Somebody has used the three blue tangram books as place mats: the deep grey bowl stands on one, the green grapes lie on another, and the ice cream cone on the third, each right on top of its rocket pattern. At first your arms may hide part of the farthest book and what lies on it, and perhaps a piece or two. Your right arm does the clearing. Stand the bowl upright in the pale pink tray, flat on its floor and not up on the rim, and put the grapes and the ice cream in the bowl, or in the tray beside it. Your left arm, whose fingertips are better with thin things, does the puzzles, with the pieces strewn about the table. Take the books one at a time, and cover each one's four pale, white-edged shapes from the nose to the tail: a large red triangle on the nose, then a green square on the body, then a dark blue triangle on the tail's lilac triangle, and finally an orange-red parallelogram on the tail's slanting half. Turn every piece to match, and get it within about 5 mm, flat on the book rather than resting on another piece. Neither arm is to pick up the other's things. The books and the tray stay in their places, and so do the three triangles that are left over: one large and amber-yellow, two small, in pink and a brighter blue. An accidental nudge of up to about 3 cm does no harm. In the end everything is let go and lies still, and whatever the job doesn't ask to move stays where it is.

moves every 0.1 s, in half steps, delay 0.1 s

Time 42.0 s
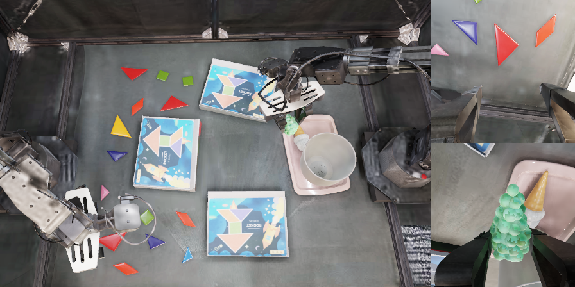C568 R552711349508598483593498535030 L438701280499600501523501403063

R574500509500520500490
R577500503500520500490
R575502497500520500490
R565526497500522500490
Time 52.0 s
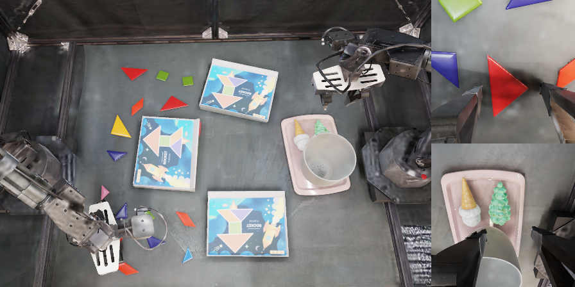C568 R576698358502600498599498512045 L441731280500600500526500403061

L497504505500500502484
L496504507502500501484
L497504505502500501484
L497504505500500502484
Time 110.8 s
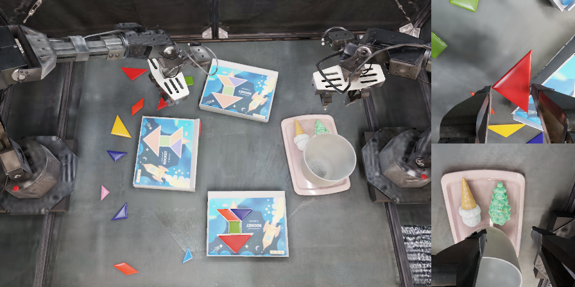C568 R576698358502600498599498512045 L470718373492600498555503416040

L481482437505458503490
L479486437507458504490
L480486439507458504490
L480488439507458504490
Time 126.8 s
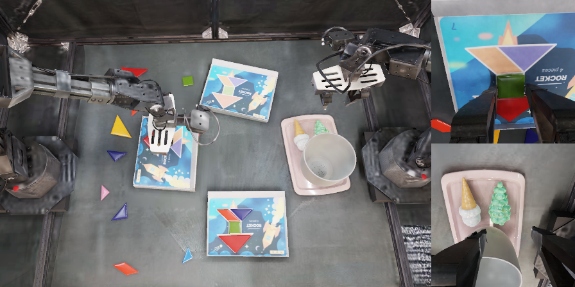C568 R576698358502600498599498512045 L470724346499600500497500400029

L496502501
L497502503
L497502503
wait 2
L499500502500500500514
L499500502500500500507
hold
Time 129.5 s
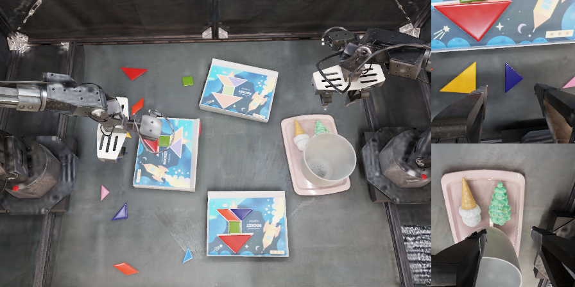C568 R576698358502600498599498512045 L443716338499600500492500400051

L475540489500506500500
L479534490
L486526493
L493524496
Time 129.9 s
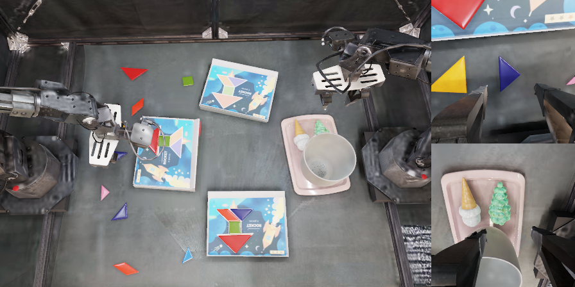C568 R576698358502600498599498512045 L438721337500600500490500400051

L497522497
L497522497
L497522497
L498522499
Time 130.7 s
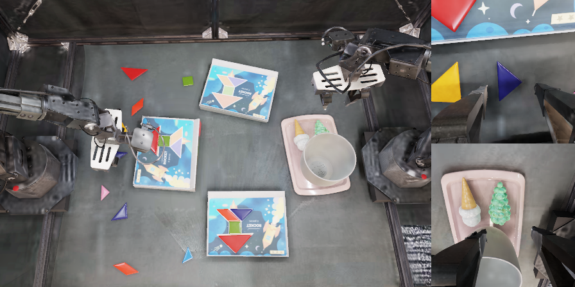C568 R576698358502600498599498512045 L438727337501600500490500401051

L498506499
L497504497
L497504497
L497504497
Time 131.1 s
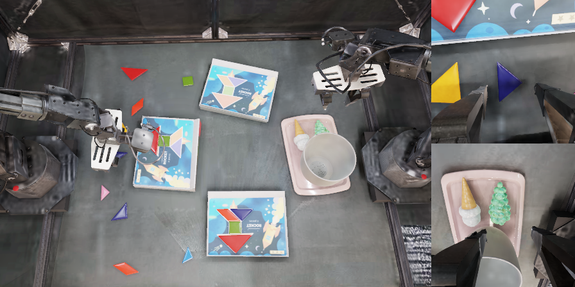C568 R576698358502600498599498512045 L438727337500600500490500401051

L497502497
hold
hold
hold
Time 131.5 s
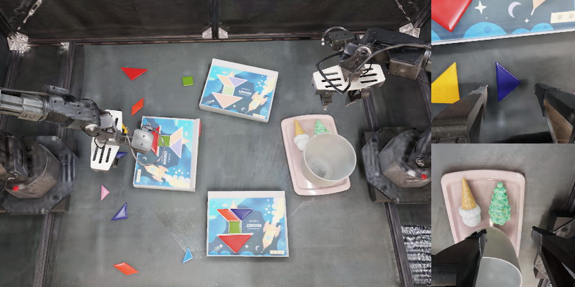C568 R576698358502600498599498512045 L437728336499600500489500401051

hold
L499508502
L495514505
L497516505
L499514504
L499512504
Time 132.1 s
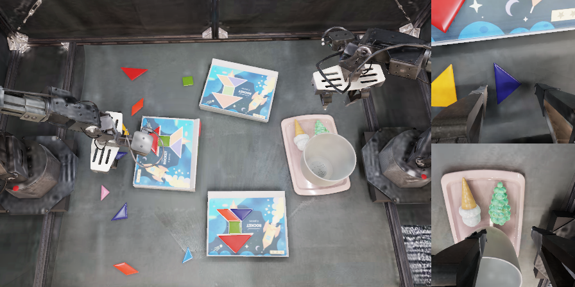C568 R576698358502600498599498512045 L437730336499600500487499401051

L501510504
L499508504
L501504506
L499504504
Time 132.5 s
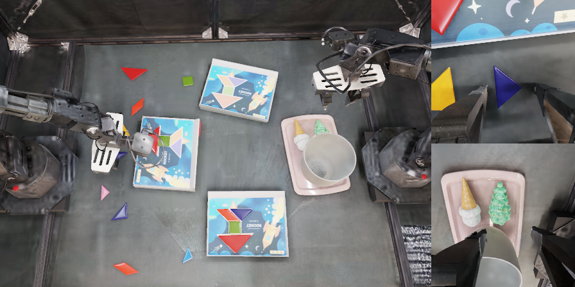C568 R576698358502600498599498512045 L437731336499600500487499401051

L499502504
L499502504500498500492
L499502504500498500492
L499502504500496500484
L501502504500496500484
L501502504500498500484
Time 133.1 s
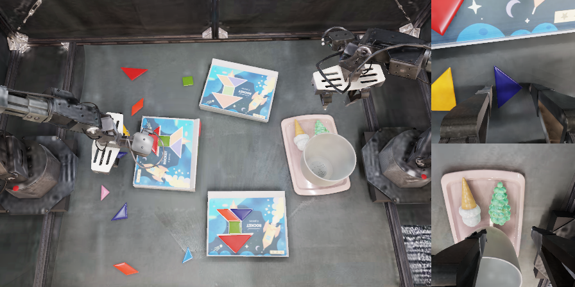C568 R576698358502600498599498512045 L437731336499600500487499401036

L501502504500498500484
L499500504500498500484
L499500504500498500484
L499500504500498500492
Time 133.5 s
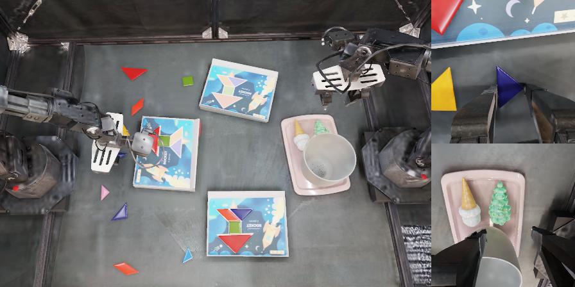C568 R576698358502600498599498512045 L437731336499600499487499401028

L499500504500498500492
L501496506500498500492
L503490505
L503472505
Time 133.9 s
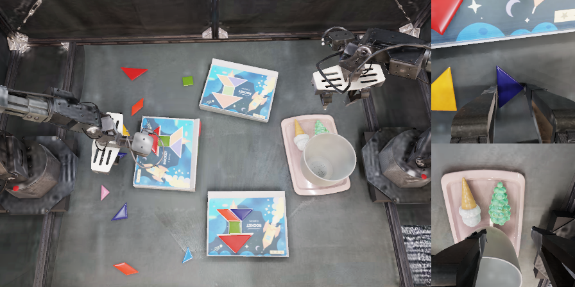C568 R576698358502600498599498512045 L436731336499600499487499401028

L505452505
L514444505501514498490
L513446503501530498490
L519448504502540500490
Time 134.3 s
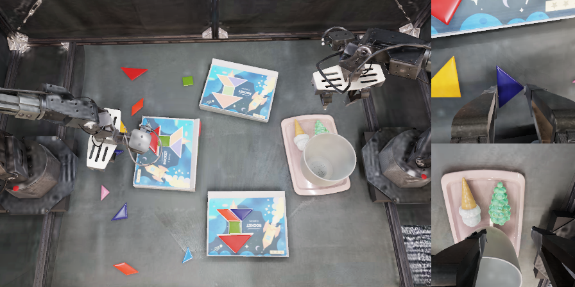C568 R576698358502600498599498512045 L436724337496600499480498402028

L526446504500542500490
L537452502500544500490
L546458504500542498490
L556468503500542498490
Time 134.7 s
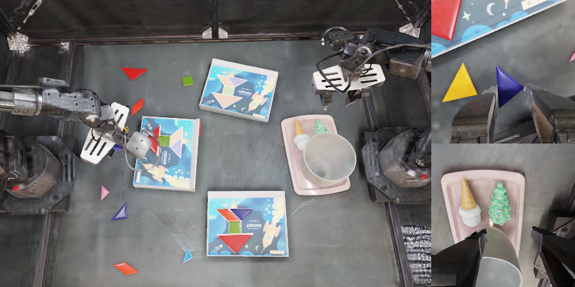C568 R576698358502600498599498512045 L439718337495600499457497410028

L558478503498542500490
L563484504498544500490
L562488502498544500490
L562488502498544500490
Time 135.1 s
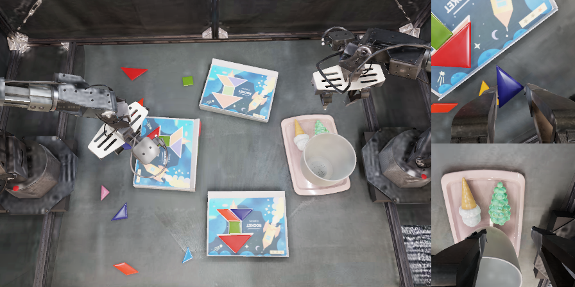C568 R576698358502600498599498512045 L448715338493600499432494427028

L562488502498544500490
L560488502498542500490
L562488502498542500490
L562488502498542500490
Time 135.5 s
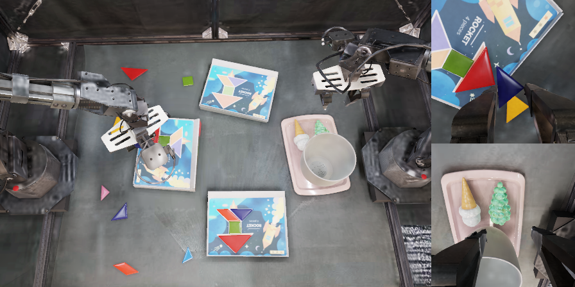C568 R576698358502600498599498512045 L456715339490600500417492445028

L562486502498544500490
L562486500496544501490
L562486500496544499490
L560490500496542499490
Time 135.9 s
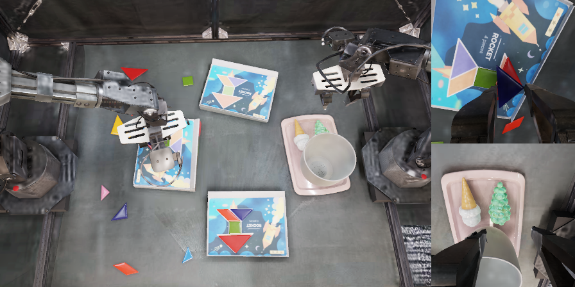C568 R576698358502600498599498512045 L466715340488599500404488473028

L560494500496542499490
L543492498498526499490
L534500496498526499490
L530506497498530499490
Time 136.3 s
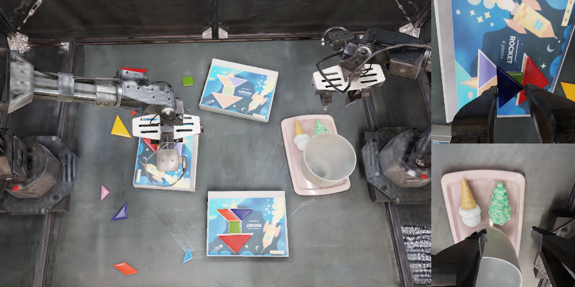C568 R576698358502600498599498512045 L472716341486599500401486493028

L528504498498526499490
L524504497499514496490
L518504498499506496490
L516504496
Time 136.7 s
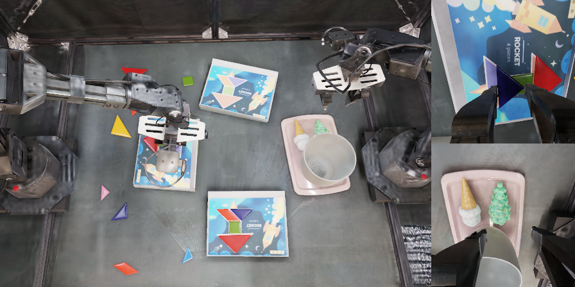C568 R576698358502600498599498512045 L474719341485599500401485504028

L516504496
L516504496
L514506497
L512500497
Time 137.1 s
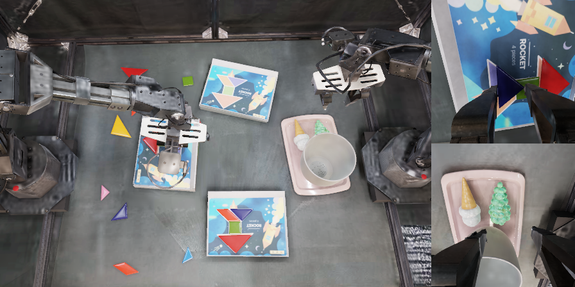C568 R576698358502600498599498512045 L475722341485599500401485505028

L511494495
L509490496
L509490496
L509490496
L509490496
L509490496
L507490496
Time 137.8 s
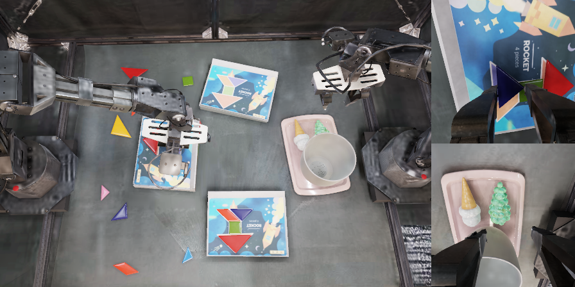C568 R576698358502600498599498512045 L476722341486599500401486505028

L504492499
L502494500
L502494501
L502494501
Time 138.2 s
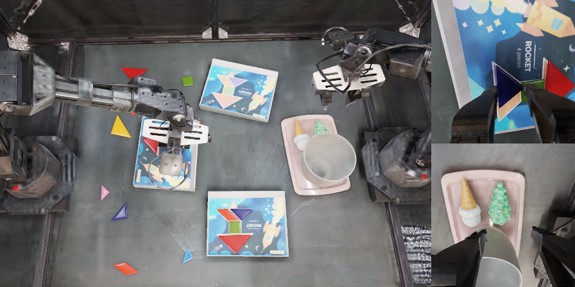C568 R576698358502600498599498512045 L476722341486599500401486505028

L502496501
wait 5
L502502500
L502508500
L502510500
L502514500
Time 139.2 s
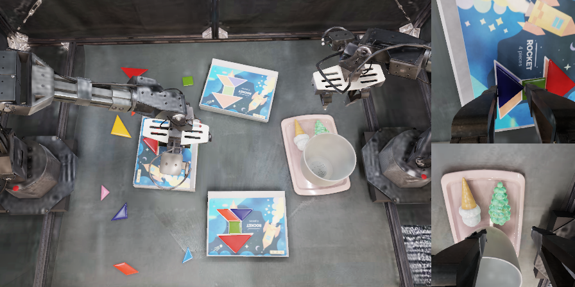C568 R576698358502600498599498512045 L477722341487599500401487505028

L500516500
L498520499
L496518499
L494516499
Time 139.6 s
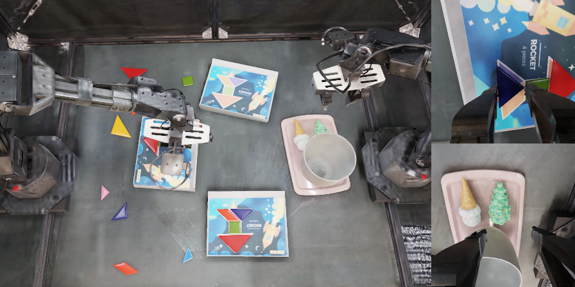C568 R576698358502600498599498512045 L478722341489599501401489506028

L494514499
L494514499
L494514499
L494514499
L494512499
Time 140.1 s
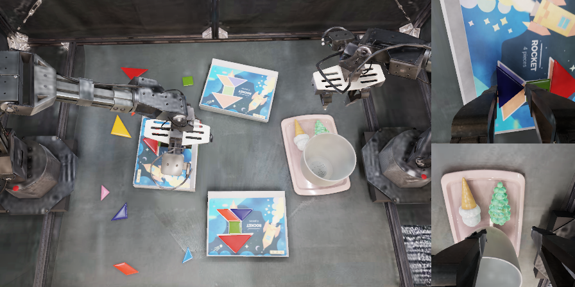C568 R576698358502600498599498512045 L478723341488599500401488506028

L496506499
L496504499
L496502499
L496502499
L496502499
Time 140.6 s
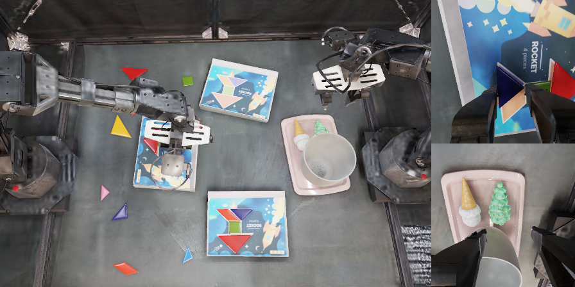C568 R576698358502600498599498512045 L477724341487599500401487506028

hold
hold
hold
L500500500500500500514
L502500500500500500508
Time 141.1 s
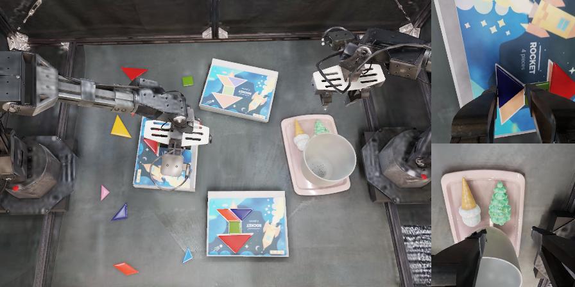C568 R576698358502600498599498512045 L477724341487599500401487506030

hold
hold
hold
hold
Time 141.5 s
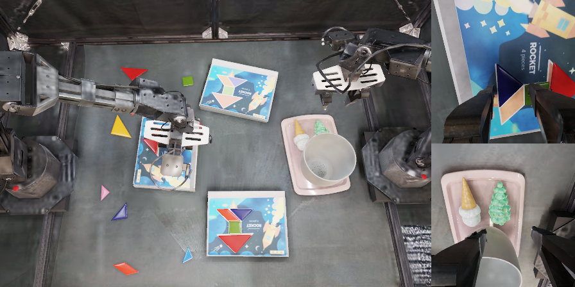C568 R576698358502600498599498512045 L477724341487599500401487506036

L502494501
L504490501
L503470497
L504450493
L497444468503488495500
L489448443504476493500
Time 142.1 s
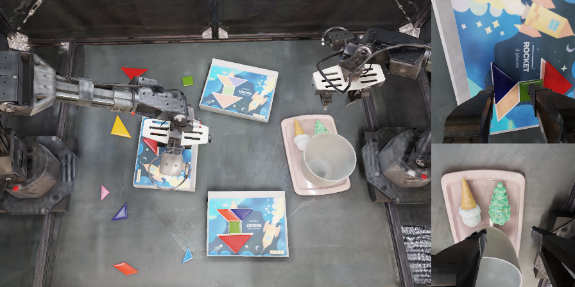C568 R576698358502600498599498512045 L476719339485599500401485502036

L483464436503476493500
L476478432501478494500
L473488430503474493500
L473492426503474493500
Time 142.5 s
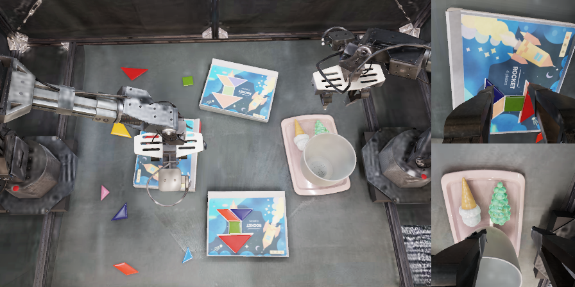C568 R576698358502600498599498512045 L472715327488599501402488485036

L471494420501474496506
L469494421501472496505
L472496424501474494500
L472496422501474494500
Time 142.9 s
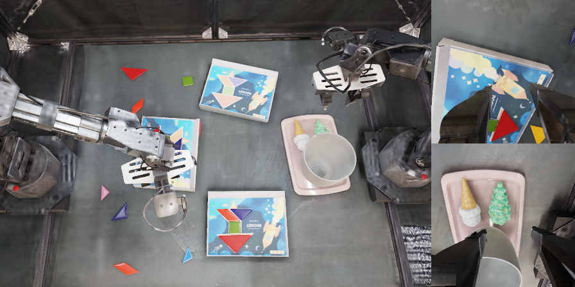C568 R576698358502600498599498512045 L467715314490599501406491468040

L472496422501472494500
L472496424501474494500
L474494424501474494500
L472496422501474494500
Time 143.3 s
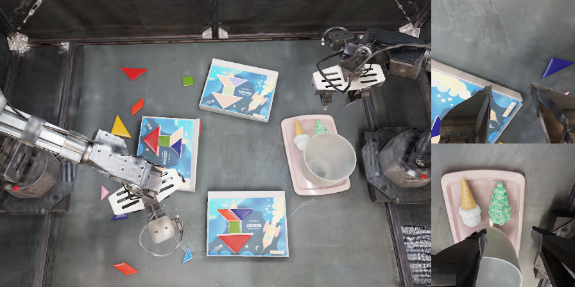C568 R576698358502600498599498512045 L463715302492600501412493453040

L472496424501474496500
L472496424501474496500
L474496422499472494500
L474496424499474494500
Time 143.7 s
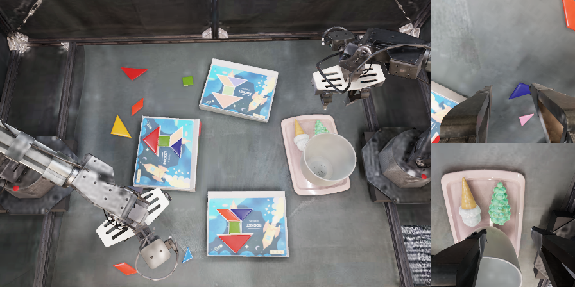C568 R576698358502600498599498512045 L457715287494600502423496436040

L476496421499474494500
L476498421499474494500
L479500421499474494500
L487518433499476494500
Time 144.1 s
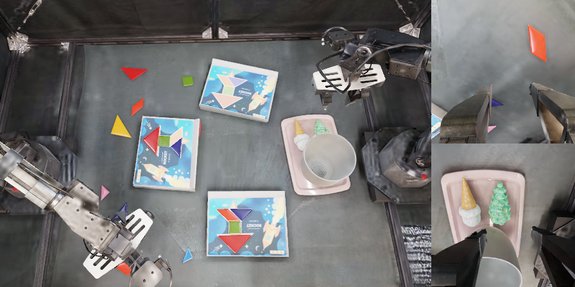C568 R576698358502600498599498512045 L452715276496600501434498425040

L493532450499478494500
L498534466499480494500
L500532475499484496500
L498526484501490498500
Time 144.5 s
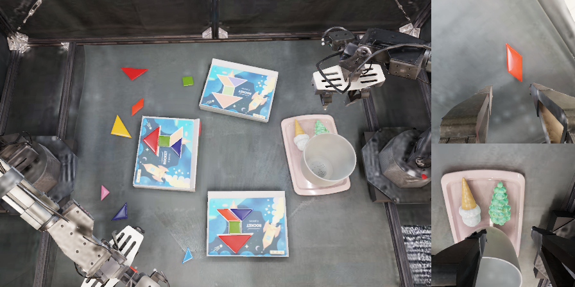C568 R576698358502600498599498512045 L450721267498600500447499416040

L498524492
L499522496
L502520500
L500520502
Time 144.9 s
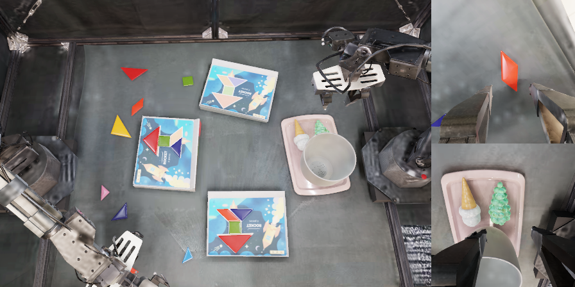C568 R576698358502600498599498512045 L449724266499600501448500414040

L500520502
L500520502
L500516502
L500508502
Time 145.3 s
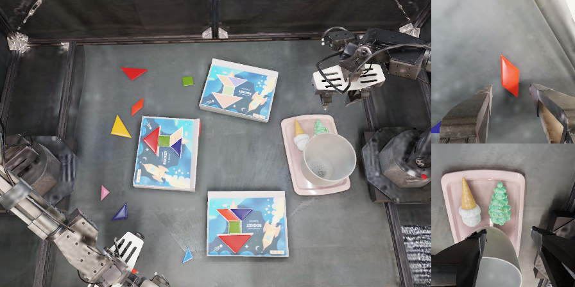C568 R576698358502600498599498512045 L449727265499600501448500414040

L499506504
L500504502
hold
hold
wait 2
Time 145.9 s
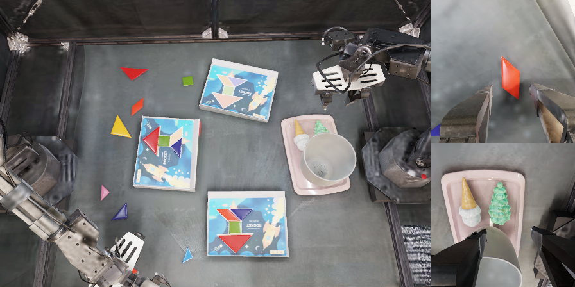C568 R576698358502600498599498512045 L449727266499600501448500414040

hold
L500508500
L500514498
L500516500
L500514498
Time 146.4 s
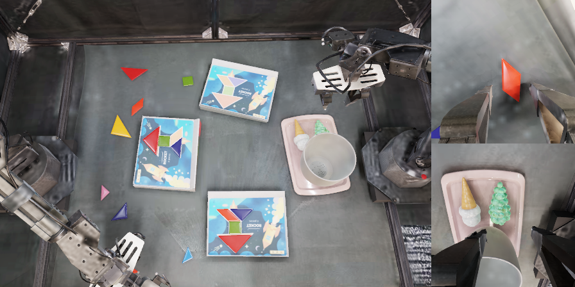C568 R576698358502600498599498512045 L449729266499600501448500414040

L498512500
L498510500
L500508500
L500506500
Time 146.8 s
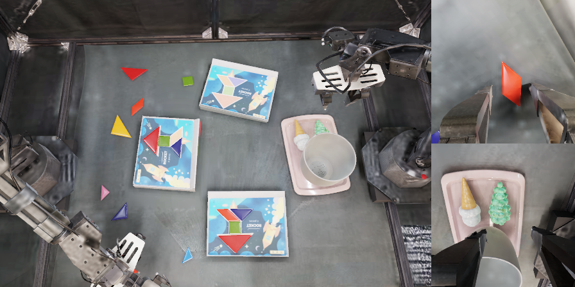C568 R576698358502600498599498512045 L449731266499600501448500414040

hold
hold
L500502500500502500492
L500502500500502500492
L500502500500502500484
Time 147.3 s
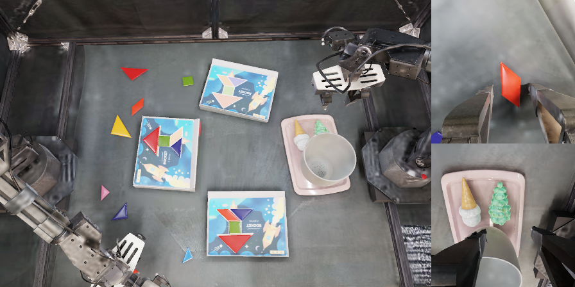C568 R576698358502600498599498512045 L449731265499600501448500415036

L500502502500500500484
L503502505500500500484
L504502507500500500486
L502502508500500500487
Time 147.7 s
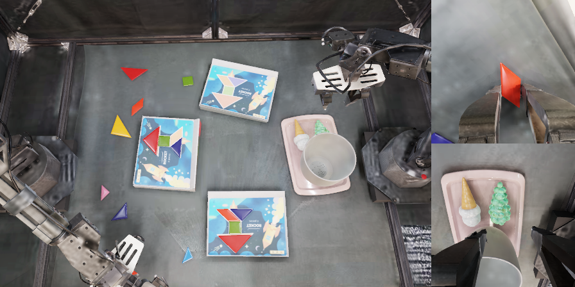C568 R576698358502600498599498512045 L449731264499600500448500415020

L502502508500500500492
L502502508502500500492
L503498505502498500492
L505492505
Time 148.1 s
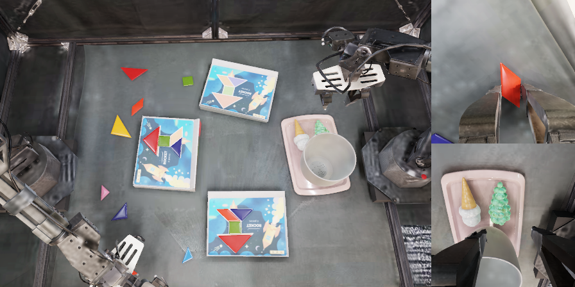C568 R576698358502600498599498512045 L449731264500600500447500415020

L503472505
L505454505
L512420509495482497490
L520394516492466494490
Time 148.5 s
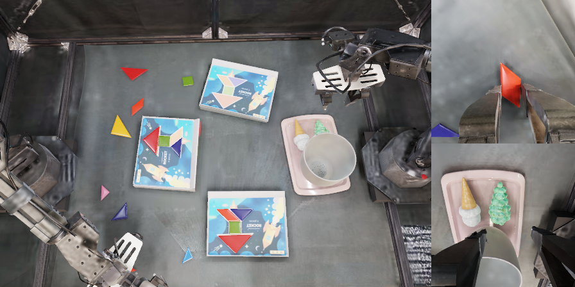C568 R576698358502600498599498512045 L448726267498600503449501414020

L528414541492460494490
L532444560493464496490
L531468571493466496490
L528480576493466497490
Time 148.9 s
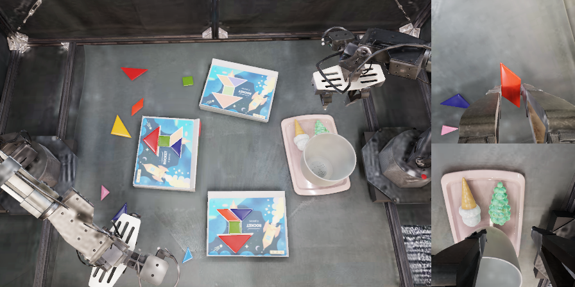C568 R576698358502600498599498512045 L453716276500600500469500405020

L528486576495466497490
L528488576495468497490
L528490576495468497490
L526490578495468495490
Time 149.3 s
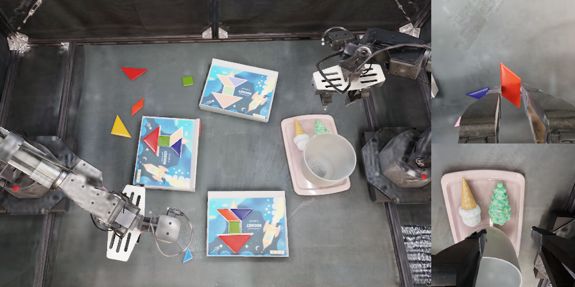C568 R576698358502600498599498512045 L457716289501600498489498401020

L528490576495468495490
L528490576493468497490
L528490578493470497490
L526490578493470497490
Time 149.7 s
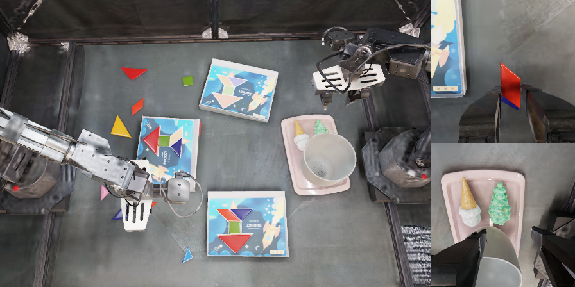C568 R576698358502600498599498512045 L461716301502600496506496400020

L528490578495468497490
L530490577495468497490
L534488576495470495490
L536490576495470495490
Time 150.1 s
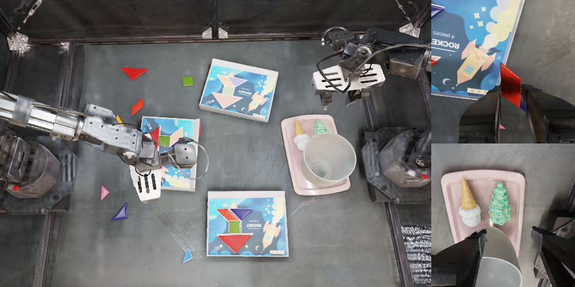C568 R576698358502600498599498512045 L465715315503600494525494403020

L537492578495468497490
L537490578495470497490
L535490580493470497490
L535490580493468497490
